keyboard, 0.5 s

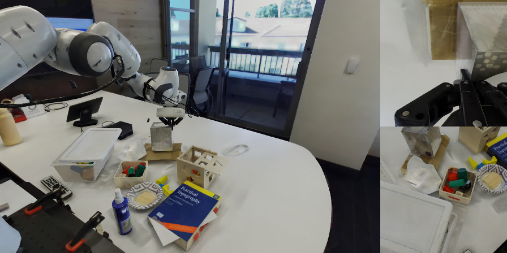R -99 484 998, -1 97 25, -100 -1 -1, 4. Camera 658, 0 43 90, 100 0 0

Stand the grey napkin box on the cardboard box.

> f5 w1 x1
